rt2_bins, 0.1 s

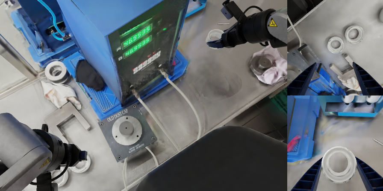R 408 -477 117, 54 14 -83, 15 -99 -8, 70. L 305 176 161, 0 0 -100, 50 87 0, 85. Camera 140 17 860, 29 -18 -94, -54 -84 0

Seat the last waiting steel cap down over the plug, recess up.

0 117 155 137 139 132 142 117 128 128 128 128 128 128 41
